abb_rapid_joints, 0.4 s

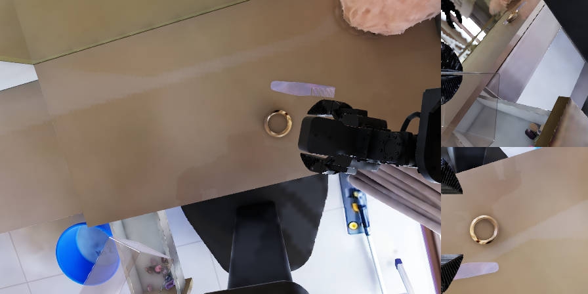R joints -62 -80 97 -148 -62 51 -5, 189 -157 140, 6 40 -92, 93 -35 -9, 71. L joints 82 16 -4 -83 -124 43 54, -119 248 96, 79 -38 -48, -1 78 -62, 3. Camera 294 -64 855, -13 10 -99, -21 -98 -8
T_ROB_R: MoveAbsJ [-61.9,-79.6,97.2,-147.8,-62.1,50.8,-4.7], vmax, fine, tool0;
T_ROB_R: g_MoveTo 71.4;
T_ROB_L: MoveAbsJ [82.5,15.7,-3.6,-83.3,-123.8,43.0,54.5], vmax, fine, tool0;
T_ROB_L: g_MoveTo 2.9;

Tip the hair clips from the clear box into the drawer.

T_ROB_R: g_MoveTo 71.7;
T_ROB_L: MoveAbsJ [76.6,13.3,-6.2,-73.3,-123.1,52.5,59.5], vmax, fine, tool0;
T_ROB_L: g_MoveTo 0.0;
